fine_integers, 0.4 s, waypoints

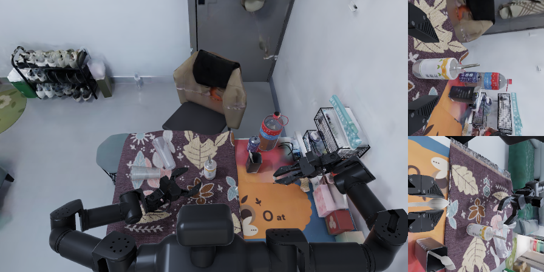R 352 -354 218, -3 76 -65, 100 4 0, 23. L 411 23 146, 63 -73 -26, -76 -65 0, 95. Camera -90 5 1245, 55 -2 -83, -3 -100 1
35242,-35375,21790,-16682,-17422,-7676,2315,41092,2292,14605,19588,-9061,15033,9481

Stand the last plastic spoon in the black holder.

43901,-32131,26084,-17347,-13048,-11537,0,41099,2295,14587,19587,-9049,15045,9502
